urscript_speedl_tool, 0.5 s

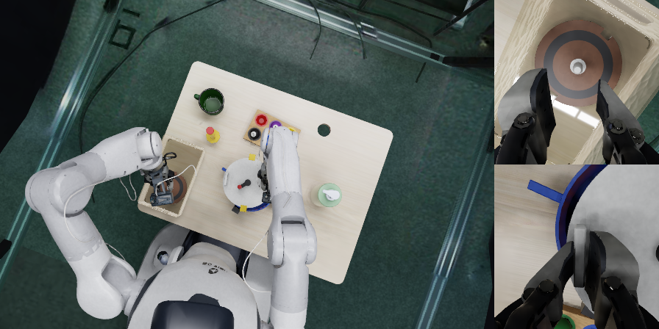R 76 1414 41, -8 86 -51, -99 1 17, 8. L -280 1417 40, 9 88 -46, -98 1 -18, 34. Camera 1535, 0 100 8, 100 0 0

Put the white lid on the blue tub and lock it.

speedl(in_tool([0.001, -0.001, 0.003, -0.01, -0.02, 0.00]), a=5) # right
rq_move(255) # right
speedl(in_tool([0.000, 0.000, 0.000, 0.00, 0.00, 0.00]), a=5) # left
rq_move(184) # left
